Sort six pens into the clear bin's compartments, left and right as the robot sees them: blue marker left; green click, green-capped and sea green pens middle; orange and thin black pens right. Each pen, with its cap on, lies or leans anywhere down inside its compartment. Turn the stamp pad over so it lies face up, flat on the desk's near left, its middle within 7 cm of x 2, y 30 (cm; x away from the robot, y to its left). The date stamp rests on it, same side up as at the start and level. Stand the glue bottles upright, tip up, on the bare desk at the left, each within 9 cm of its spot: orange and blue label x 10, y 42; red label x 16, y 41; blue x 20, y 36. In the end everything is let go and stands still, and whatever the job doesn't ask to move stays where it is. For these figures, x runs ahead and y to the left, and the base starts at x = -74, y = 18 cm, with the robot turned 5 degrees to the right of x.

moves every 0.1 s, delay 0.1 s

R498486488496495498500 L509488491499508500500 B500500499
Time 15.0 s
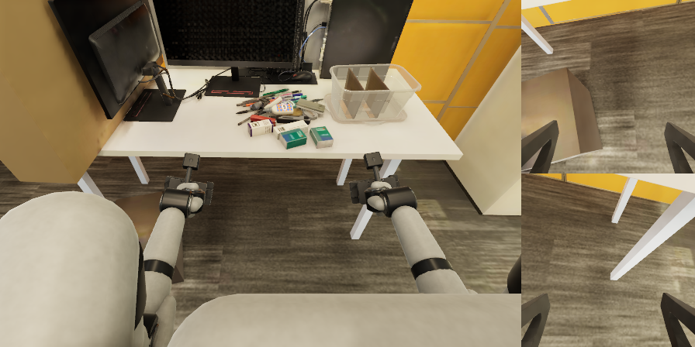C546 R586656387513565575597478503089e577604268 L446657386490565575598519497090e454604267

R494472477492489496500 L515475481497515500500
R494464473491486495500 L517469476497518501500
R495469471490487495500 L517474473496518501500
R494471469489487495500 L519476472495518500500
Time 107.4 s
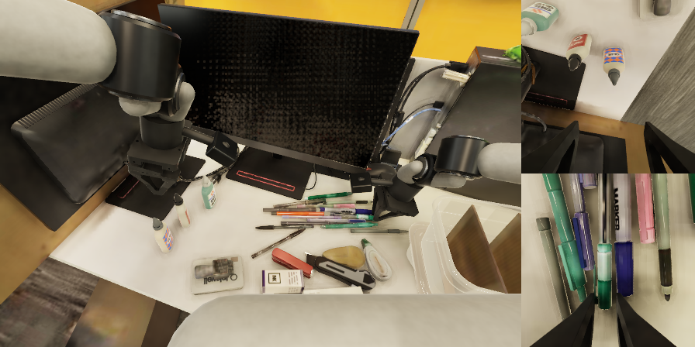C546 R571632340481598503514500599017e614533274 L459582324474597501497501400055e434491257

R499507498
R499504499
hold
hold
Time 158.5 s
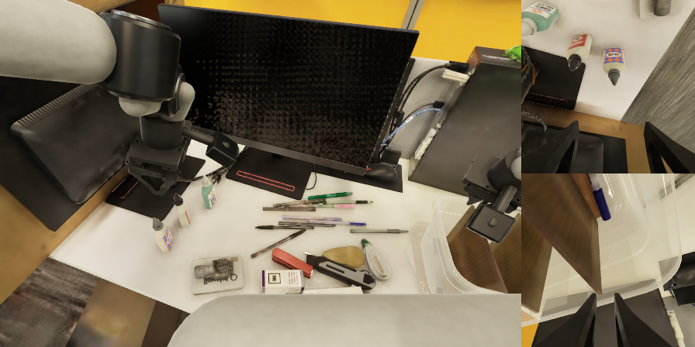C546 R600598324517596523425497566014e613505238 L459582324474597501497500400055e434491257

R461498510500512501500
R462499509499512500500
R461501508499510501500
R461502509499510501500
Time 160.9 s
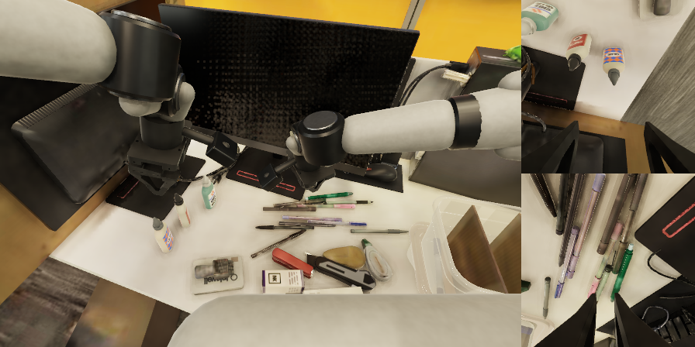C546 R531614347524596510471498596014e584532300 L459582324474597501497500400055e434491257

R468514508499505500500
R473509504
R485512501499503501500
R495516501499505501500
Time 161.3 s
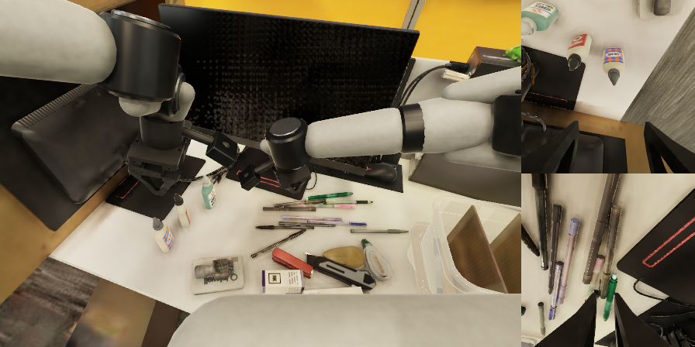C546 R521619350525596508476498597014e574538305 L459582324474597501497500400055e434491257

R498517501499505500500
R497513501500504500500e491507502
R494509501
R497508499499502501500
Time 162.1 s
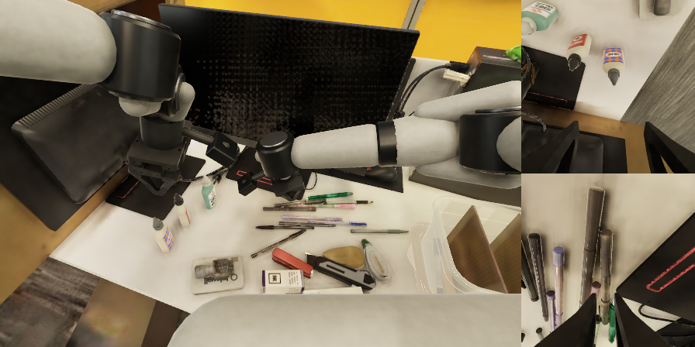C546 R520628351526596505485499599014e570544306 L459582324474597501497500400055e434491257

R498504500
hold
hold
hold
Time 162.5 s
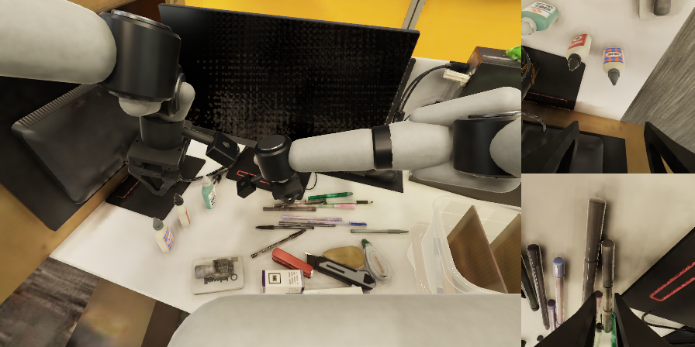C546 R520630351526597505486499599014e569546306 L459582324474597501497500400055e434491257

hold
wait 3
R499502501
R499505502
R499508500
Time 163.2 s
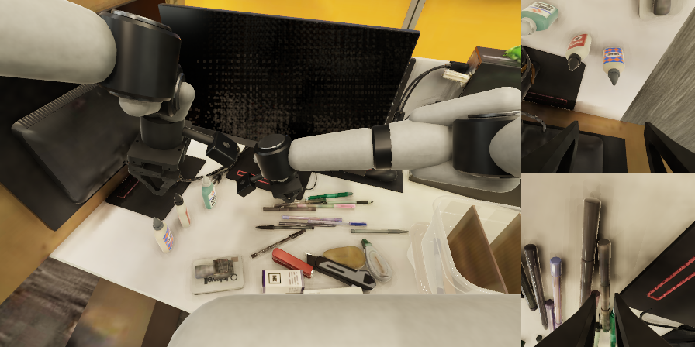C546 R520630351525597505487498599014e569546306 L459582324474597501497500400055e434491257

R499510498
R499510498
R499509499
R499509500
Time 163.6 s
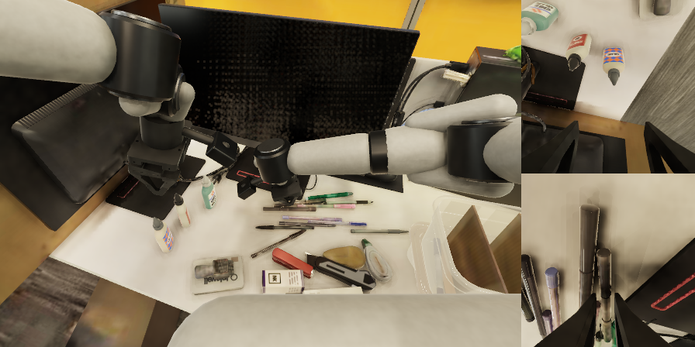C546 R520633351525597504488499599014e568548306 L459582324474597501497500400055e434491257

R498507500
R498504499
R498501500
R498501500
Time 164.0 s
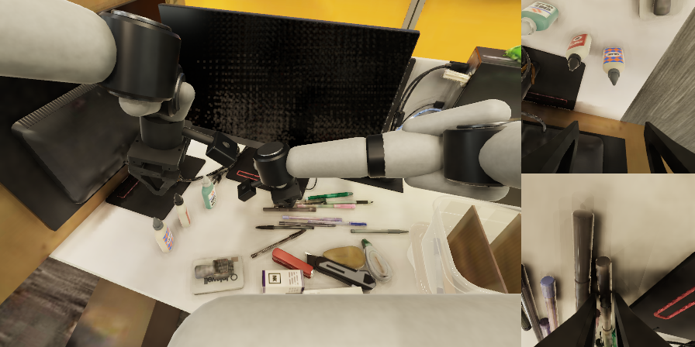C546 R520635351525597504488499599014e568549306 L459582324474597501497500400055e434491257

R498501500
R498501500
hold
hold
hold
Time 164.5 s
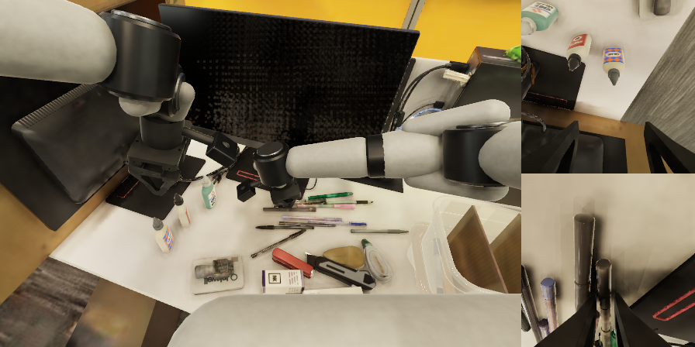C546 R520635351525597504487499599014e568549306 L459582324474597501497500400055e434491257

hold
R500500500500500500495
R500500500500500500495
R500500499500500500495
R500500499500500500495
R500500500500500500495
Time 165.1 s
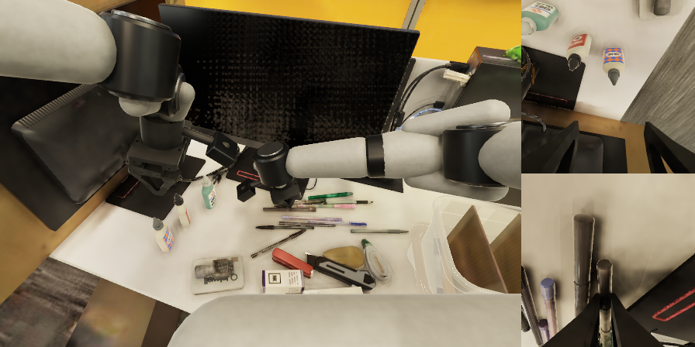C546 R520635351525597504487499599009e568549306 L459582324474597501497500400055e434491257

R500500500500500500495
R500500499500500500506
R500489499
R500478500
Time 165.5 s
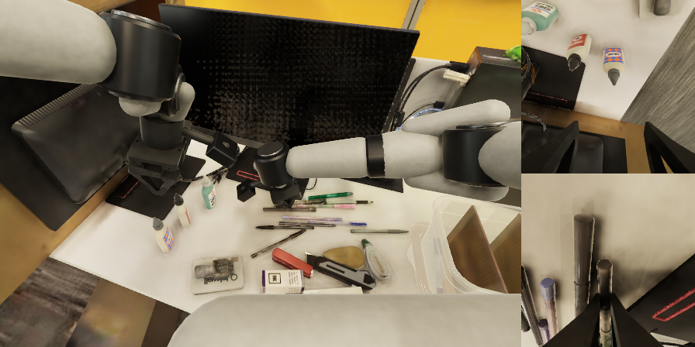C546 R519634351525597504487499599008e568549306 L459582324474597501497500400055e434491257

R500470501
R504469501
R504481500
R502492500
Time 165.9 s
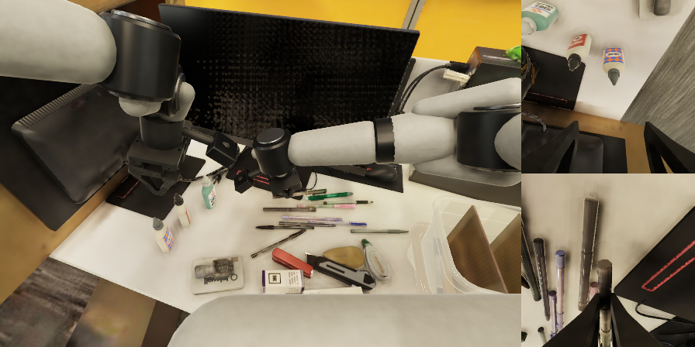C546 R518624352525597507485497599009e569543306 L459582324474597501497500400055e434491257

R502498499
R502499498
R502500497
R502500497
R501499499
R501500499
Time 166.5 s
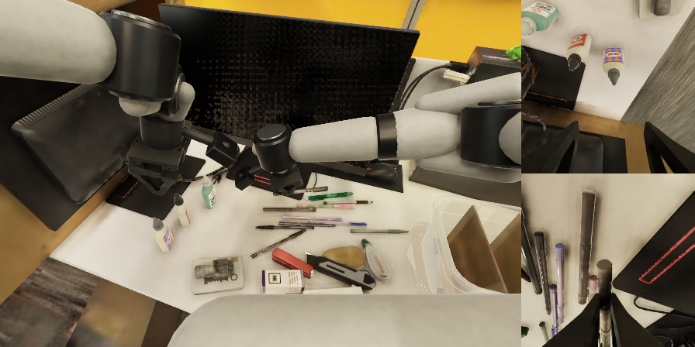C546 R519624351525597506486498599009e570542306 L459582324474597501497500400055e434491257

hold
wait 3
R515486490501497503500
R531473480502493506500
R543466481503493507500
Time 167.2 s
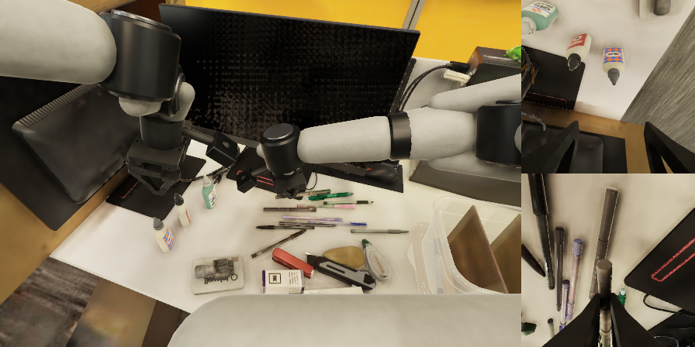C546 R521620346521598505482499598009e576539304 L459582324474597501497500400055e434491257

R546466484503493507500
R544467481503492508500
R543467480503492508500
R545468479503493507500
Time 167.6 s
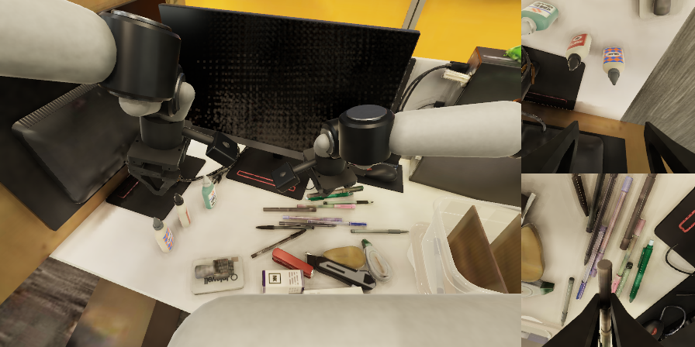C546 R540605336507599510470493595009e602526285 L459582324474597501497500400055e434491257

R544468479503493506500
R540474482502494505500
R536480486501494503500e510467446
R533484487500494503500e503471451
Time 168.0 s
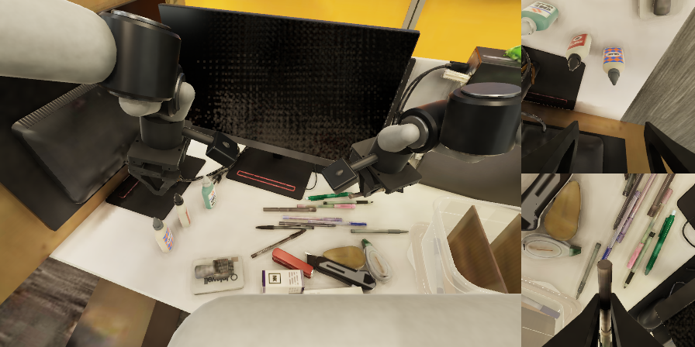C546 R553596328499599511462489592009e613516264 L459582324474597501497500400055e434491257

R520488494501496502500
R524491496502496500500
R526493489500492501500
R535492485499493500500
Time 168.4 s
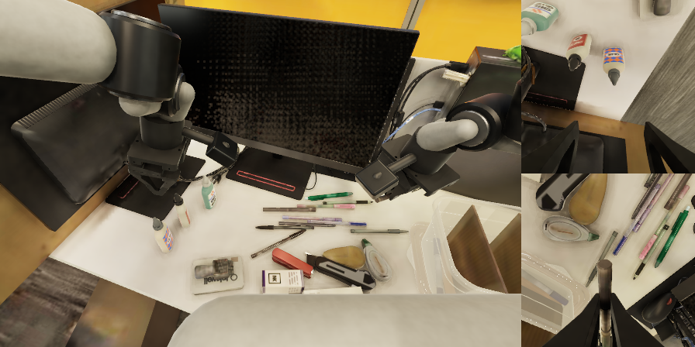C546 R561592322495599509454489588009e614508250 L459582324474597501497500400055e434491257

R526495493500496499500
R525497492500495499500
R528498487498491499500
R538497485498492499500
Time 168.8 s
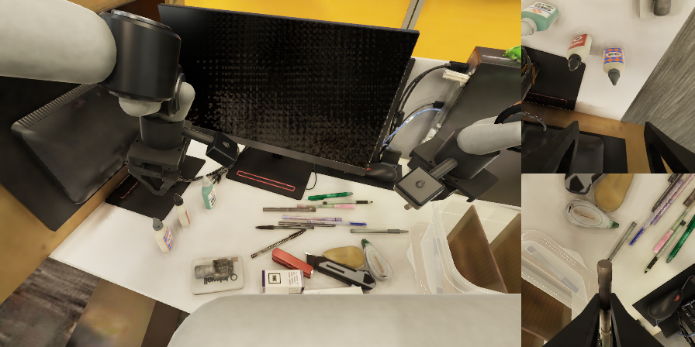C546 R571589318493599508446490583009e613505240 L459582324474597501497500400055e434491257

R527498491499495499500
R525497491499494499500
R528496488498491499500
R538496487498492498500
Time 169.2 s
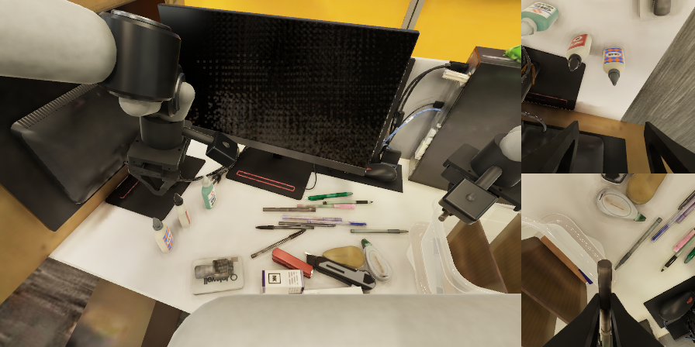C546 R581589312492600504437492577009e612503233 L459582324474597501497500400055e434491257

R526498491499495498500
R524498490499494498500
R528498486498491499500
R538498485498491499500
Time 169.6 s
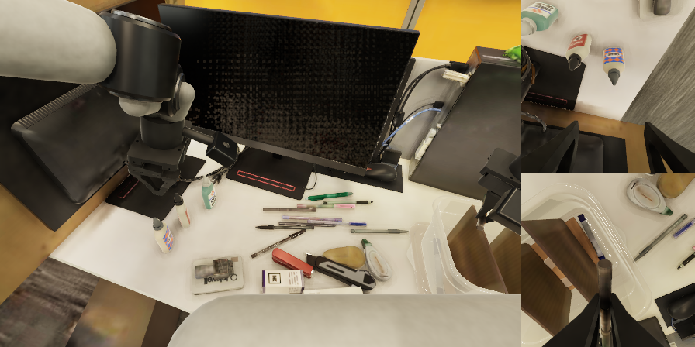C546 R592587308494600501429495571009e611502229 L459582324474597501497500400055e434491257

R525499490499495500500
R522499490498494499500
R526498486498491500500
R536498485498491499500
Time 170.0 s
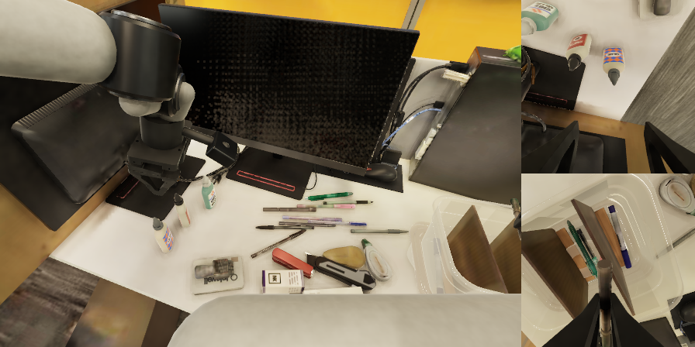C546 R605586302495600498421498562009e610501227 L459582324474597501497500400055e434491257

R523499489498495499500
R521499489498494500500
R527499485497491500500
R537498483497491499500
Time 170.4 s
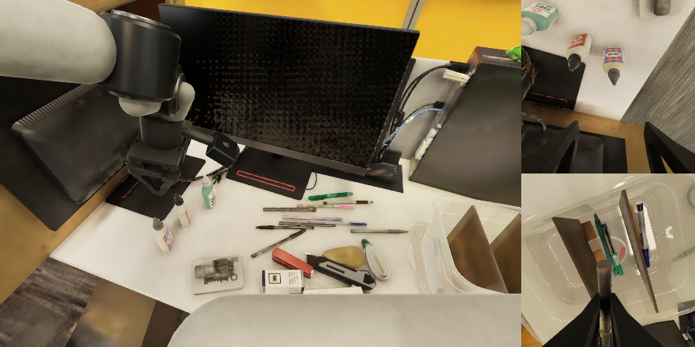C546 R614585298496600495416500555009e610501227 L459582324474597501497500400055e434491257

R521499489498494500500
R517509491498493501500
R521517489497489501500
R526520485495489500500
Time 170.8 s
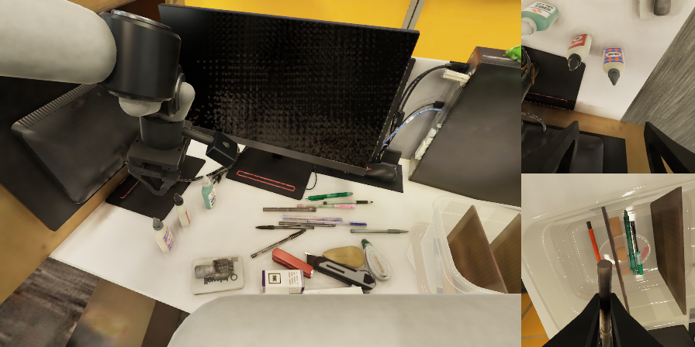C546 R624586294498600493411501546009e611502229 L459582324474597501497500400055e434491257

R513527490496491502500
R503535495497492503500
R500540496496493502500
R500525498497496501500
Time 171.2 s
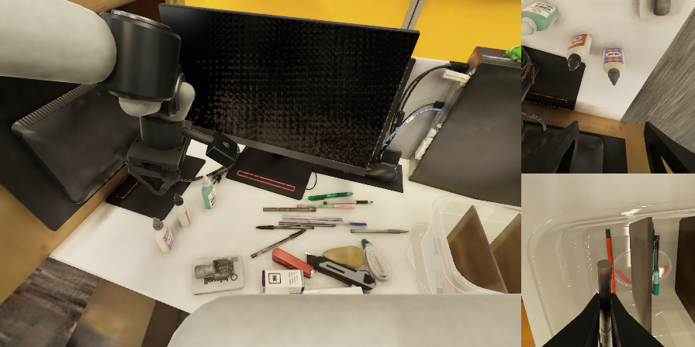C546 R630597290498599489406502534009e613504235 L459582324474597501497500400055e434491257

R500524499498496502500
R501527500499495502500
R501530496497496501500
R498525497498497501500
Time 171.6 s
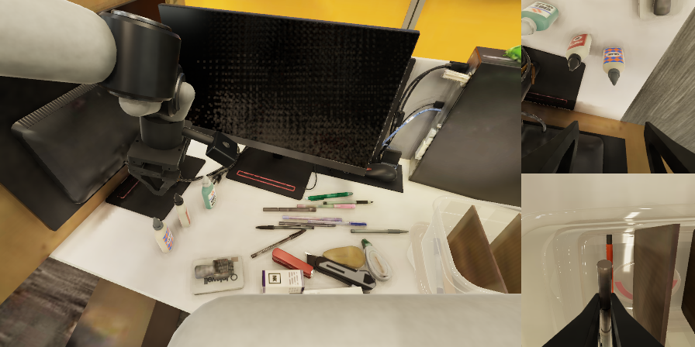C546 R630607290497599487404501528009e614507240 L459582324474597501497500400055e434491257

R501516498499498501500
R501513497
R502512498
R500512498
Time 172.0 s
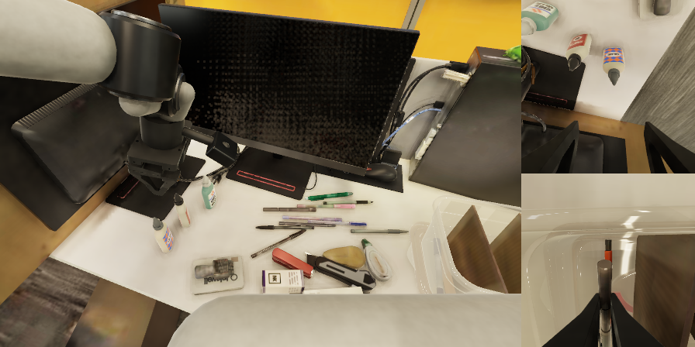C546 R630613290496599486403500526009e615509243 L459582324474597501497500400055e434491257

R500511497
R501510498
R502510498
R501510497
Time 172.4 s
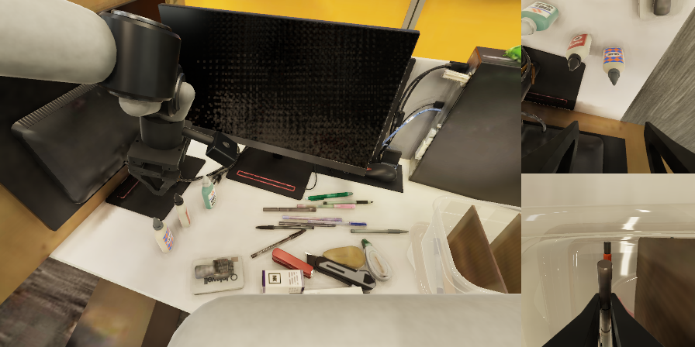C546 R629617290496599486403500526009e616511245 L459582324474597501497500400055e434491257

R501508497
R501505497
R501503498
R501502498
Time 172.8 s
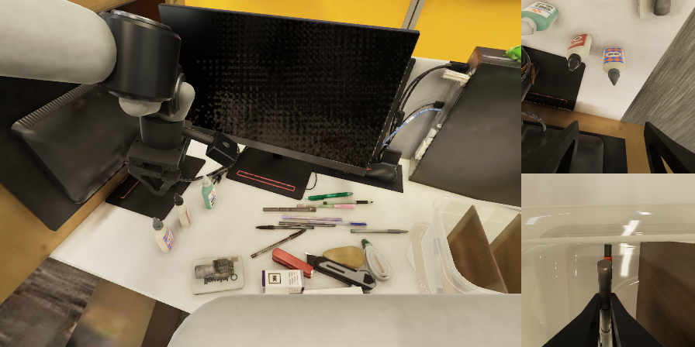C546 R630619290496599486403500526009e616511246 L459582324474597501497500400055e434491257

R501502498
R501502498
R501502498
hold
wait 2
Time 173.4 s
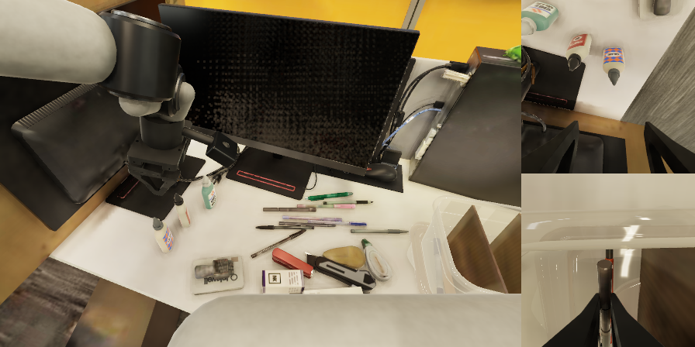C546 R630619290496599485403500526009e616512246 L459582324474597501497500400055e434491257

hold
R500500500500499500514
R500500500499499500511
R499500500499500500506
hold
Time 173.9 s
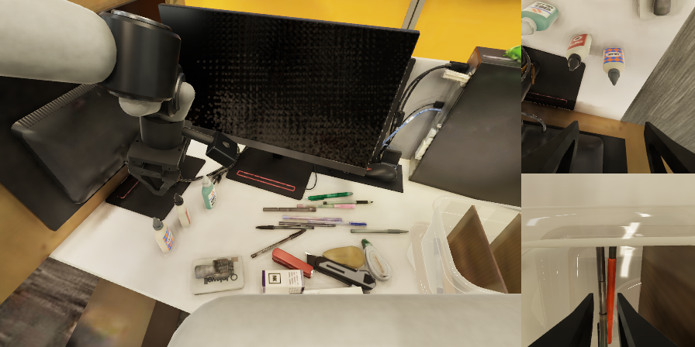C546 R630619290496599485403500525019e616512246 L459582324474597501497500400055e434491257

hold
hold
R500477500502504499500
R500454500505508498500
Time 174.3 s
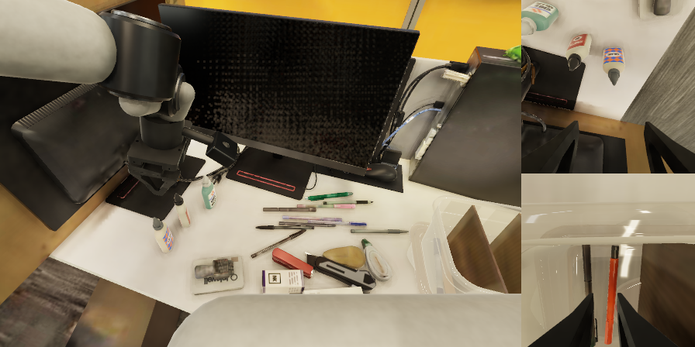C546 R630619290496599485403500526019e616511245 L459582324474597501497500400055e434491257

R498441506508510498500
R496441508508511497500
R483462513508511497500
R474480518508511497500
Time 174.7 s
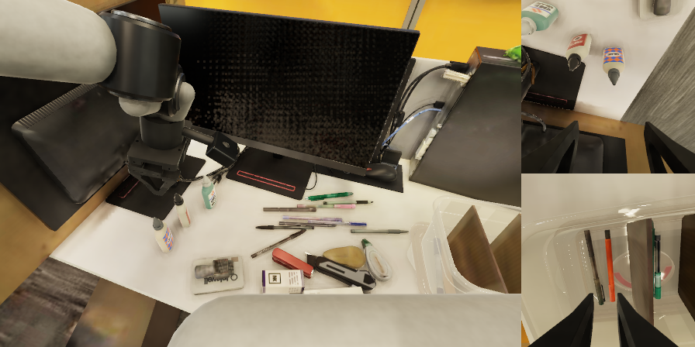C546 R628599291498600493408501540019e612504233 L459582324474597501497500400055e434491257

R471490518507510498500
R470494517506509499500
R471496519506510498500
R468498519506509498500
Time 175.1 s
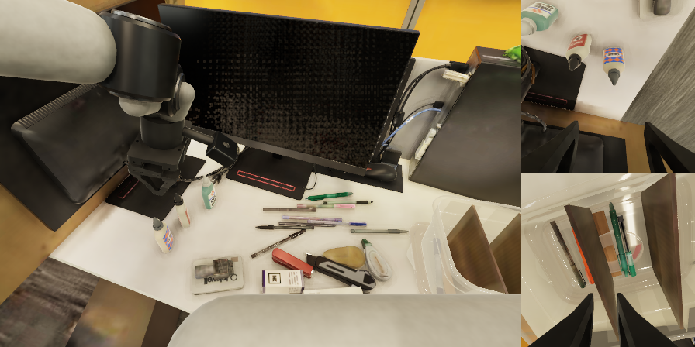C546 R616595298501600502415500552019e610502228 L459582324474597501497500400055e434491257

R480498512504505499500
R481498513504506499500
R477499517505509498500
R464498519506508499500
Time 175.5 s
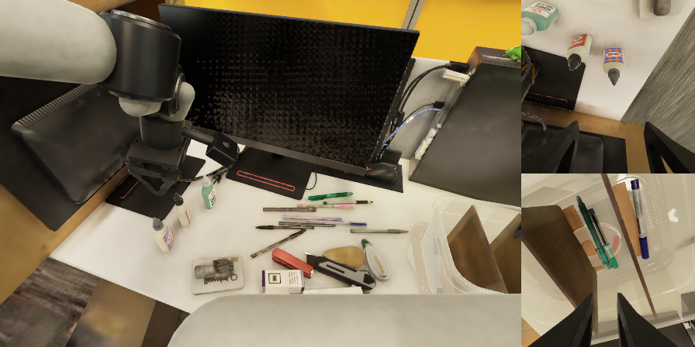C546 R607595304504600508421498561019e610502226 L459582324474597501497500400055e434491257

R478498513504505499500
R479498512504505499500
R475499517505509498500
R463498519505508499500
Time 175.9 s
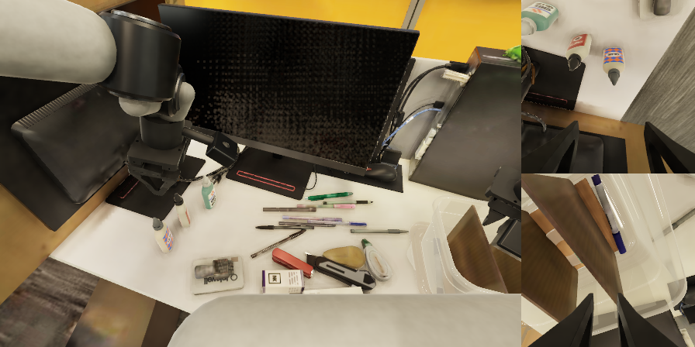C546 R598595310508599514428496569019e610503227 L459582324474597501497500400055e434491257

R476498512503504500500
R478500512504505500500
R475502516505509498500
R463503518505507498500
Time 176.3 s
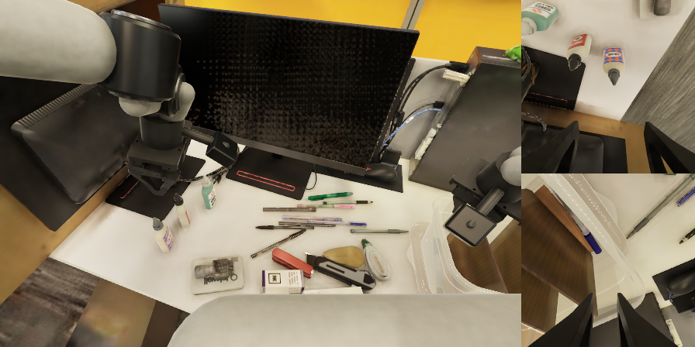C546 R588595317512597519436493576019e612504232 L459582324474597501497500400055e434491257

R475502511503503500500
R478506510503504500500
R476509515504508498500
R464512516504507499500
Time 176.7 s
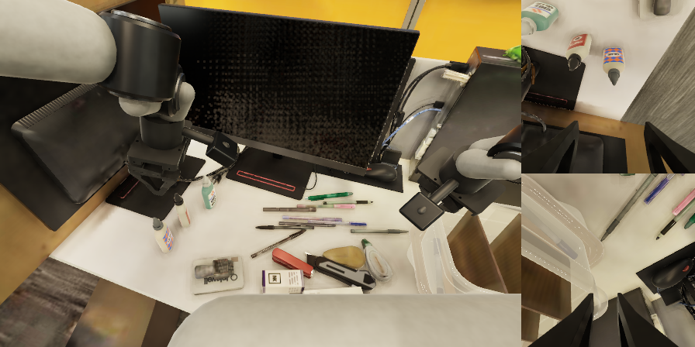C546 R579596323516596524443489582019e613507241 L459582324474597501497500400055e434491257

R474508509502503500500e495503531
R478509509502504499500e492502533
R478506522507508498500
R468509525508507499500
